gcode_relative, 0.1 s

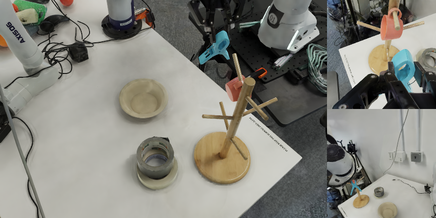R 387 133 328, 20 68 -71, 97 -25 3, 34. Camera 761 551 823, -26 -50 -83, -88 47 0

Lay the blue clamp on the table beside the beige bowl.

G91 G1 X3.3 Y-12.1 Z-6.8 A-2.9 B0.5 C0.5 S0.4
